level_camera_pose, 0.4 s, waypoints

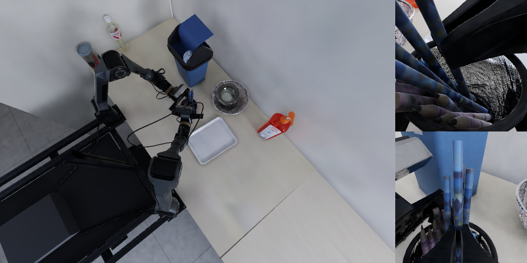R -42 791 367, 15 28 95, 99 0 -16, 7. L -56 844 372, 72 41 -56, -61 0 -79, 86. Camera 911, 0 97 26, 100 0 0
R489698342515528595599500484007 L486711343572541444439500421086

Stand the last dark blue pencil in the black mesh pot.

R489697342515527595599500484000 L486711343572541444439500421070
